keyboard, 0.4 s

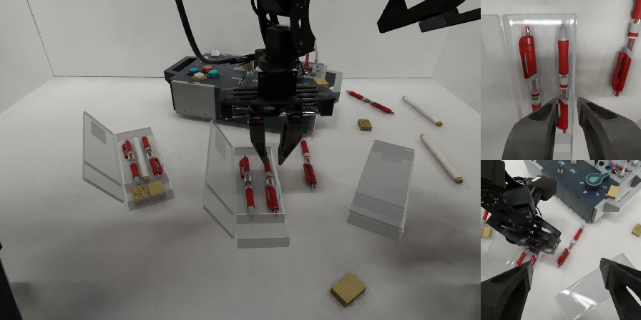R 174 57 316, -41 69 59, 86 9 49, 68. L 49 250 357, 2 100 0, 100 -2 0, 17. Camera 312, 0 59 81, 100 0 0

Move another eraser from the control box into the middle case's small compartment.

L> a5 r57 w51 i3 e15 l4 x1
